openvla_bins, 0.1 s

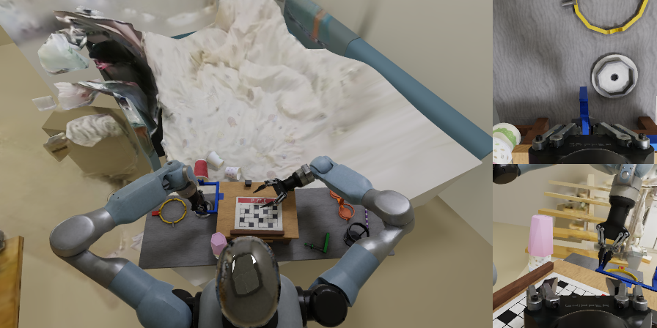R 49 148 1145, -89 45 1, -41 -82 40, 69. L -175 206 1200, 26 57 78, 4 -81 59, 10. Camera 1296, -2 -56 -83

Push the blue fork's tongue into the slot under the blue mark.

128 128 128 128 128 128 170 130 128 128 128 128 128 0
